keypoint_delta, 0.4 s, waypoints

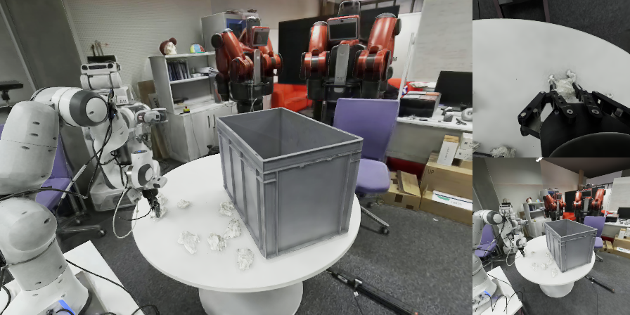R -460 724 968, 1 100 0, -61 1 79, 41. Camera 742, -3 41 91, 100 7 0

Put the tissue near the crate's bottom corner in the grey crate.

R552356494489499542536499477
